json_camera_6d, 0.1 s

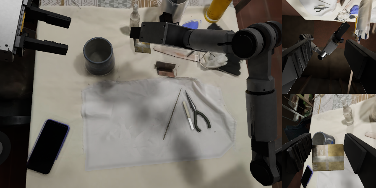R 9 -159 628, -58 -25 78, 80 1 60, 54. L -163 -122 483, 90 14 41, -2 -94 35, 56. Camera 770, 6 -29 -96
{"right": {"position": [0.009, -0.159, 0.628], "rotation": [0.158, -0.969, -0.192, 0.800, 0.011, 0.600], "gripper": 0.054}, "left": {"position": [-0.163, -0.122, 0.483], "rotation": [-0.438, 0.322, 0.840, -0.015, -0.936, 0.351], "gripper": 0.056}}

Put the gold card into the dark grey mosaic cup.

{"right": {"position": [-0.027, -0.146, 0.561], "rotation": [0.293, -0.955, -0.047, 0.661, 0.166, 0.732], "gripper": 0.052}, "left": {"position": [-0.163, -0.121, 0.483], "rotation": [-0.438, 0.321, 0.839, -0.015, -0.936, 0.351], "gripper": 0.057}}
